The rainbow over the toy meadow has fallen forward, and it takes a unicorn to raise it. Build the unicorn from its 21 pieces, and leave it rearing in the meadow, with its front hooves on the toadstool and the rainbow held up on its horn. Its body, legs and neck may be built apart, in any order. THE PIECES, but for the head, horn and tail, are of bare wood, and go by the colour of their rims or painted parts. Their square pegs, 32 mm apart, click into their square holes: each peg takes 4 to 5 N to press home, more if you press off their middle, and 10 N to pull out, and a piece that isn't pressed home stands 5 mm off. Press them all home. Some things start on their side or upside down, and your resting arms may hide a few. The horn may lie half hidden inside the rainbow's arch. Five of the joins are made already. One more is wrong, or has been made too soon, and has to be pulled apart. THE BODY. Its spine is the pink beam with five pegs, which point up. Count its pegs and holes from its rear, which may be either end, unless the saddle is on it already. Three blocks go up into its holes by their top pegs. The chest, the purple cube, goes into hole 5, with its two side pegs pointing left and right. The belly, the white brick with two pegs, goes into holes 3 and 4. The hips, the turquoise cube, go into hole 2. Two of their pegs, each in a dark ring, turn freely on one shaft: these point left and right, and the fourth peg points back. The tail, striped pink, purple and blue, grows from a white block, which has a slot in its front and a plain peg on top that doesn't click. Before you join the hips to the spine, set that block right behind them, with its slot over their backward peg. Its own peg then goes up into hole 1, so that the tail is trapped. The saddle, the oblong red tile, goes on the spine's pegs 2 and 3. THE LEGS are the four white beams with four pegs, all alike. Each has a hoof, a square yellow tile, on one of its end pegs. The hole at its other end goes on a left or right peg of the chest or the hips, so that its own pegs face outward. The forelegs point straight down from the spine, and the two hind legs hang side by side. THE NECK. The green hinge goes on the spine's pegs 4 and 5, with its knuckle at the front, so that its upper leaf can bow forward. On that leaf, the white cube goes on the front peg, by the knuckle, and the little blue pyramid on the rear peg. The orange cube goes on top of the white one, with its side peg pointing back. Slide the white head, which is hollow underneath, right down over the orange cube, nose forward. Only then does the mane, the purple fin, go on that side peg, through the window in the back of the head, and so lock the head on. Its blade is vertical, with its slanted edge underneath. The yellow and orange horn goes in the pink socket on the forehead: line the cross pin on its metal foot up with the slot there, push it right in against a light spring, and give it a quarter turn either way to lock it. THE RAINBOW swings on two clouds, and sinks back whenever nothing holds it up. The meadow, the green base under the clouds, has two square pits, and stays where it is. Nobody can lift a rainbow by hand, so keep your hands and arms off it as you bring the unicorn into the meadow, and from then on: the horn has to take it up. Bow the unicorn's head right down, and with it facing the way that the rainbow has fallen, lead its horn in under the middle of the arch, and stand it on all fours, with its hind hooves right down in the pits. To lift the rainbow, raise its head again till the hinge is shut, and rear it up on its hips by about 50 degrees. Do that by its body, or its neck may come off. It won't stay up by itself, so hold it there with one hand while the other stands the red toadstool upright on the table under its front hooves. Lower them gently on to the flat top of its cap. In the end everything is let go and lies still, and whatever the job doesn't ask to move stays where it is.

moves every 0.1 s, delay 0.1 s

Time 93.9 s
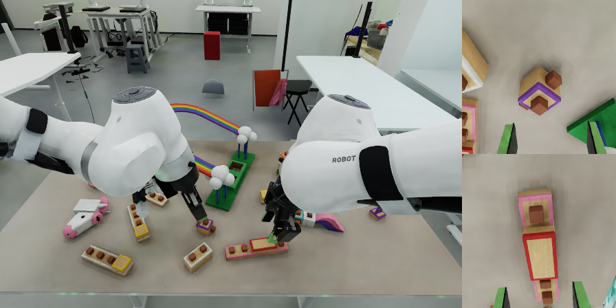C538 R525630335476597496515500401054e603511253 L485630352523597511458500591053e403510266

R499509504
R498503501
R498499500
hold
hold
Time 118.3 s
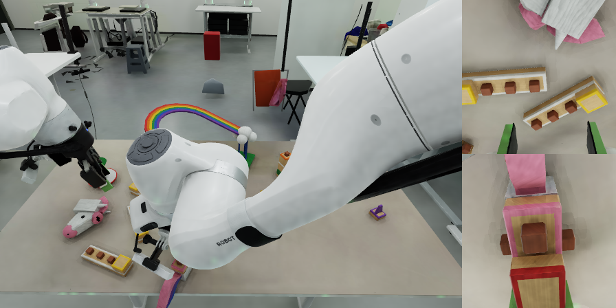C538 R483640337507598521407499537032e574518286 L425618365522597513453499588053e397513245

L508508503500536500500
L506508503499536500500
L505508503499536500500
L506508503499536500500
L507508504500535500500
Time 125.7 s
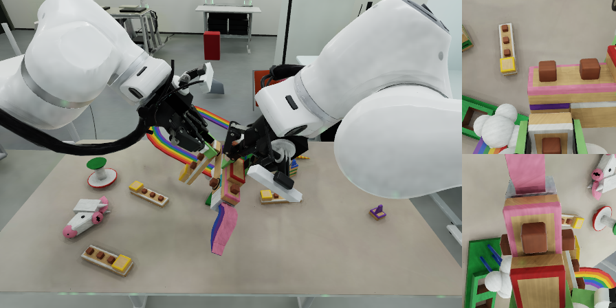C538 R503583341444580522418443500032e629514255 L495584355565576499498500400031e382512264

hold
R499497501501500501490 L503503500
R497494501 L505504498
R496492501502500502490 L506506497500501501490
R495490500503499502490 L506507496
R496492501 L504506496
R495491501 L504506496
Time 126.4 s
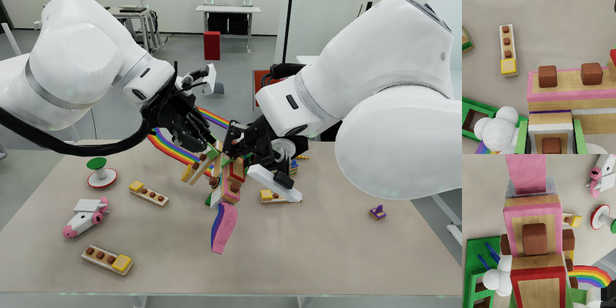C538 R503583342444579523418442499032e629514254 L496585356565576500498501400031e383512264

R495492501 L503505496
R495492501 L503505496
R498497500500500501490 L501502498
R500503500499501500490 L498499501
R500502500 L498499501
R501502500 L498499501
R501502500 L498499501
R501502500
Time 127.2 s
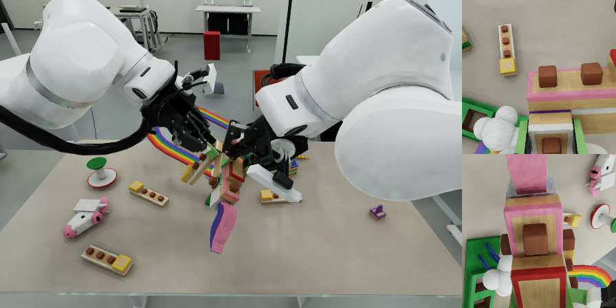C538 R503583342444579524418442500032e629514254 L496585356565576499498501400031e383512264

R501502500
R501503500
R501503500
R502502500
R502502500
R502502500
R502502500
R502502500
R502502500
R502502500 L499499500500499499522
R502502500 L499499500500499499522
R502502500 L499499500501500499522
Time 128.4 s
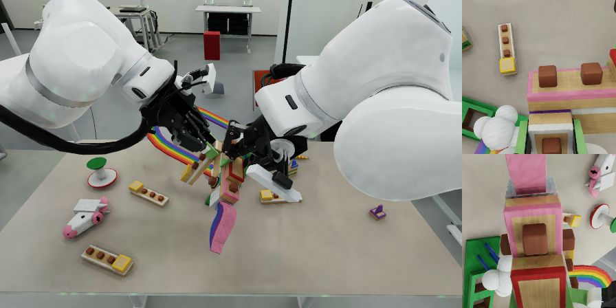C538 R503583342444579523418442500032e629514255 L495584356565576499498500400034e383512264

L501501499500500500516
R497496499 L497495498500500500508
R498498499 L490486500
L479474500
L473469499
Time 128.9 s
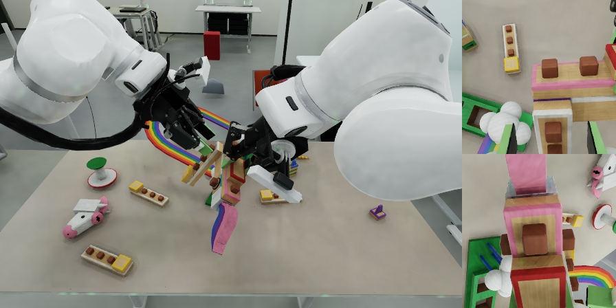C538 R503584342444580523418443500032e629514254 L493582356565576500498502400053e381512263

L483480499
L496495498
L504505499
L503502501
hold
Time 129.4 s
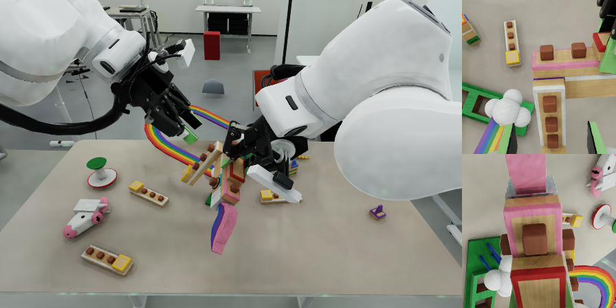C538 R503583342444580523418442500032e629514255 L486574356565576500498501400053e377514259

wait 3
R517500517500505500490 L492506498495493501500
R533500533500510500490 L484512495490486502500
R544501544500513499490 L471521491484476504500
R540501538500512499490 L465526488479469504500
R538501538500512499490 L461530488478467505500
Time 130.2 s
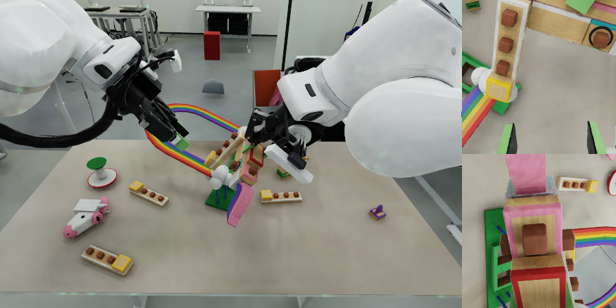C538 R516583355448580531419442512032e629515252 L478580354563578502525482405053e375515253

R540500540501512499490 L462529487478468505500
R523501524501507499490 L463528488477468505500
R505501507 L462528487477468505500
R496501497 L462529488477468505500
L462528487478468506500
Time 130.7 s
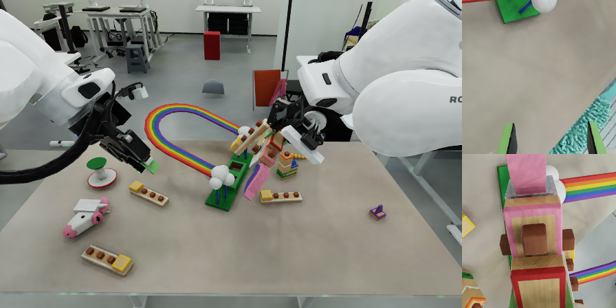C538 R527583367453580537421443522032e628515250 L458595348555584502574453452053e377518240

R502501502 L462528488478468506500
L462528487477468505500
L463528487477468504500
L463528488477468505500
L463528488477468506500
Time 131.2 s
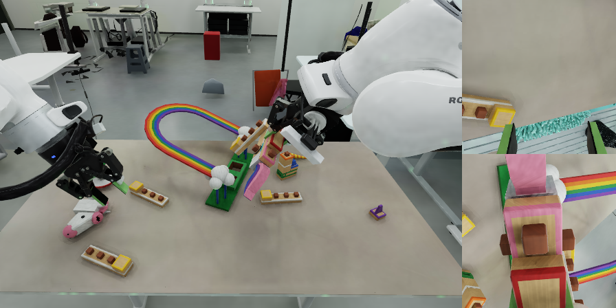C538 R527583367453580538421443522032e627514250 L439610342548587496585454524053e384519233

L462528488477468505500
L462528488477468505500
L462528488477468505500e524491515
L465529489477469505500e521490522
L467529489478470504500
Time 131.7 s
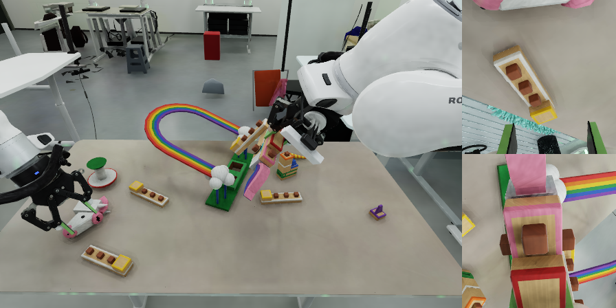C538 R527583367453580538421443522032e627514250 L421623336546588488558481579053e393516235

L484523492487483502500
L498516496496495501500
L505507499
L502503499
hold
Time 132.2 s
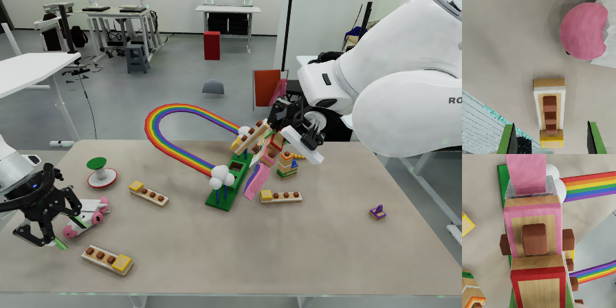C538 R527583367453580538421443522032e627514250 L414633333547587483535500594053e397513242

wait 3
L507514497
L515527494
L518533495
L514526497
L508515499
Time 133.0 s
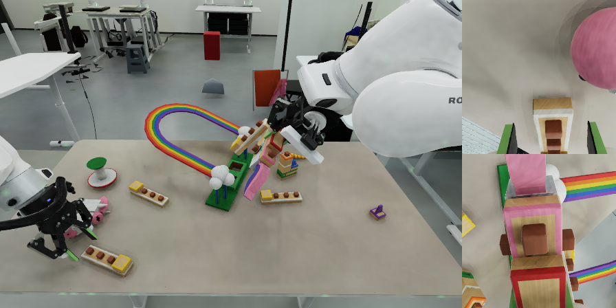C538 R527583367453580538421443522032e627514250 L419643331547587482534500594053e396512248

L505511499
L503506500
L501502500
hold
hold
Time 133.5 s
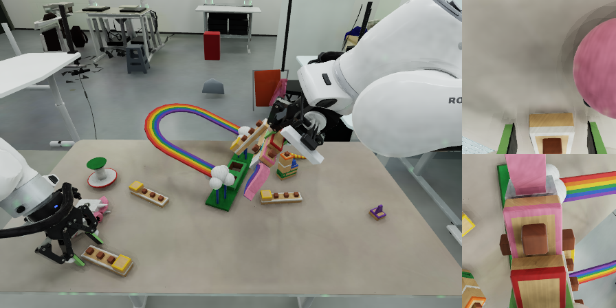C538 R527583367453580538421443522032e628515251 L421646330547586483534500594053e396511251

hold
R484499483500495501490 L500501500500500500460
R467499466500489501490 L500500500500500500460
R457499454499487502490 L500501500500500500460
R461500458500488501490 L500501500500500500460
R463500461500488501490 L500500500500500500466
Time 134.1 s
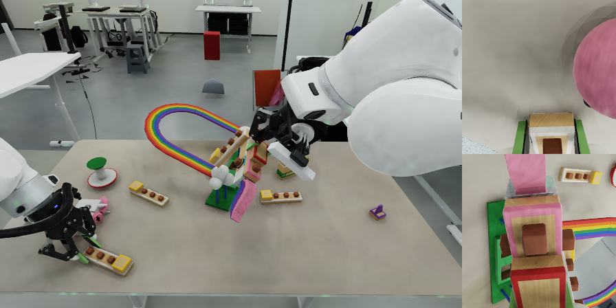C538 R514583354447579531419442510032e630515252 L421646330547587483534500594033e396511251

R460500459500487501490 L500500500500500500469
R477500477499493501490 L500490500500500500469
R493499494 L500480500500500500469
R503499503 L507463500504509500490
L514454499508517499490
